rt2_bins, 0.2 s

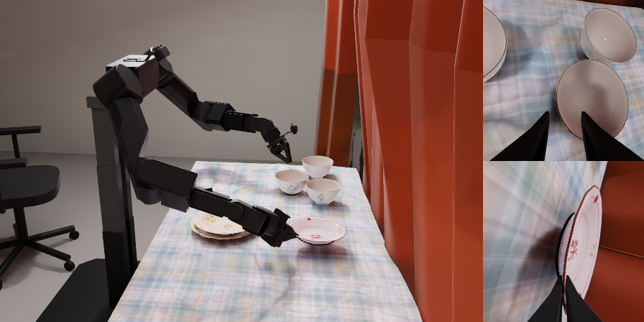R 582 -371 69, 70 49 -51, 42 29 86, 3. L 550 175 112, 58 -36 -73, -21 -93 30, 34. Camera 566 -1766 813, -10 93 -34, 99 10 0

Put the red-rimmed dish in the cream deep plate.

0 107 135 136 129 126 136 255 128 128 128 129 128 127 169
